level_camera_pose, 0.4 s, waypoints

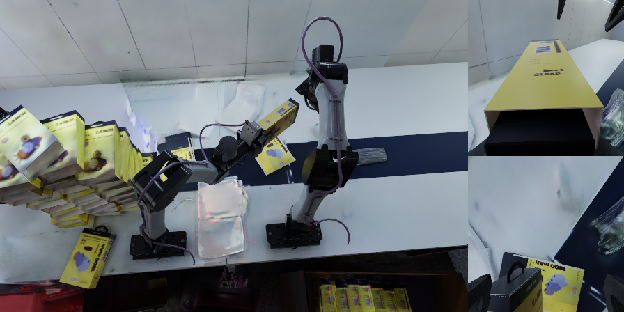R 281 675 563, 23 89 38, 62 16 -77, 81. L 104 748 488, 75 1 66, 66 -7 -75, 44. Camera 968, -1 89 46, 100 1 0
R570669391523589538562516423081 L526687372575501566566493425044

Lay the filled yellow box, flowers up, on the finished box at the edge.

R571667392521588542565520427082 L514678370572506569569481431030
